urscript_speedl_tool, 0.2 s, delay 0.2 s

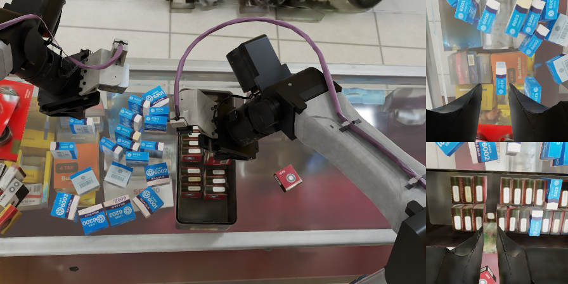R 106 758 287, -52 85 -3, -2 3 100, 15. L -126 761 361, 55 83 2, 2 1 -100, 30. Camera 853, 12 92 37, 99 -13 0

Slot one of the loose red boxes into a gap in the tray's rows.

speedl(in_tool([-0.010, -0.001, 0.001, 0.00, 0.01, 0.02]), a=5) # right
rq_move(255) # right
speedl(in_tool([-0.086, 0.033, -0.062, -0.16, -0.02, -0.06]), a=5) # left
rq_move(166) # left
